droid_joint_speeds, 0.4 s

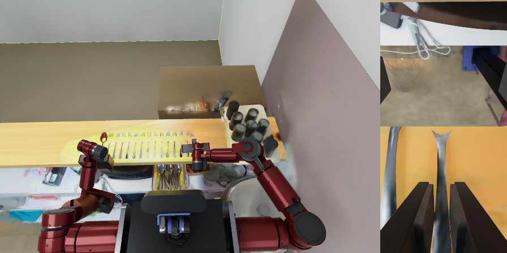R joints -1 113 -31 -56 -101 -59 -95, 500 -77 249, 42 3 -91, 7 -100 0, 11. L joints -114 -90 106 -115 -10 138 -22, 378 434 259, -1 1 -100, -1 -100 -1, 78. Camera -86 -35 1380, 55 -2 -83, -3 -100 0

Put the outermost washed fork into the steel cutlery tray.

[0.28, -0.08, 0.11, -0.30, 0.11, -0.11, 0.10, 0.94, 0.00, 0.00, 0.00, 0.00, 0.00, 0.00, 0.00, 0.01]
